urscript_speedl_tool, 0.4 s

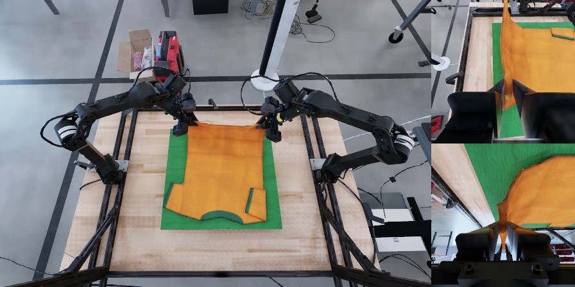R 165 735 422, -62 78 4, -8 -1 -100, 12. L -87 739 439, 62 78 -7, -7 -3 -100, 12. Camera 931, -1 91 42, 100 1 0

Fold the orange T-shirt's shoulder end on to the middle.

speedl(in_tool([0.032, -0.029, 0.041, 0.00, 0.00, 0.00]), a=5) # right
rq_move(255) # right
speedl(in_tool([-0.032, -0.029, 0.042, 0.00, 0.00, 0.00]), a=5) # left
rq_move(255) # left
